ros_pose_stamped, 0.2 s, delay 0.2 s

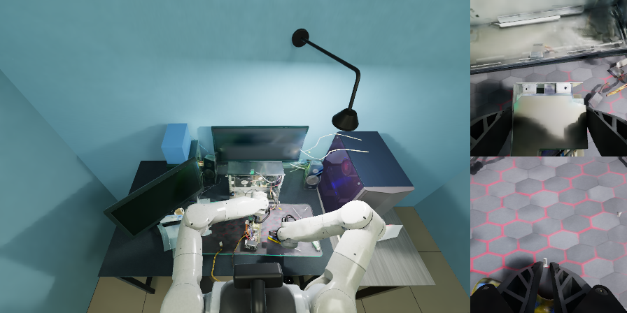R 352 -195 17, 34 -5 -94, -15 -99 0, 11. L 491 -66 52, 34 -6 -94, -18 -98 0, 68. Camera -50 56 1165, 65 -1 -76, -3 -100 -1
right_pose: {position: {x: 0.3523, y: -0.1949, z: 0.0173}, orientation: {x: 0.982, y: -0.074, z: 0.175, w: 0.013}}
right_gripper: {position: 0.0108}
left_pose: {position: {x: 0.4914, y: -0.0661, z: 0.0522}, orientation: {x: 0.981, y: -0.090, z: 0.173, w: 0.016}}
left_gripper: {position: 0.0678}

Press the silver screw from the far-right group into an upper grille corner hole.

right_pose: {position: {x: 0.3540, y: -0.1963, z: 0.0125}, orientation: {x: 0.982, y: -0.065, z: 0.175, w: 0.011}}
right_gripper: {position: 0.0104}
left_pose: {position: {x: 0.4913, y: -0.0662, z: 0.0523}, orientation: {x: 0.981, y: -0.090, z: 0.172, w: 0.016}}
left_gripper: {position: 0.0268}
